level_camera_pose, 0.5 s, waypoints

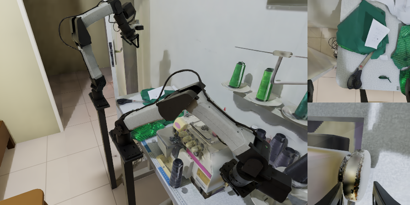R 281 574 416, 15 88 45, 52 31 -79, 34. L -124 262 1161, 40 89 21, 50 -2 -86, 98. Camera 659, 0 51 86, 100 0 0
R570644354515588545552531421034 L469566540540589521550498414098

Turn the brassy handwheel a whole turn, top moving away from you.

R563647350560543567568517429035
